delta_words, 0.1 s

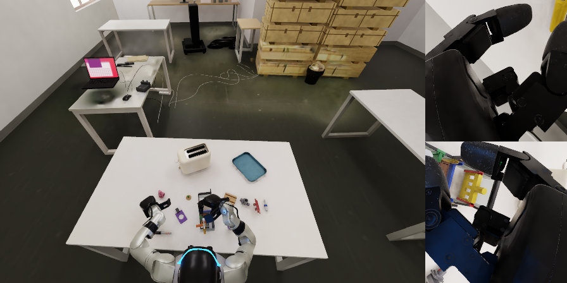R -45 914 311, -35 87 -35, -77 -5 64, 22, tips 5 70 130, 4 100 126, -40 44 61. L -355 1049 395, 0 100 0, 52 0 -85, 24, tips -3 -70 131, -2 -99 132, -41 -42 56. Camera 1088, 0 74 67, 100 0 0

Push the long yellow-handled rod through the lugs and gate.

R right 0 tipaway 0 open 7t500501500i500499500 L right 1 down 5 tipaway 0 open 7t500500500i500500500
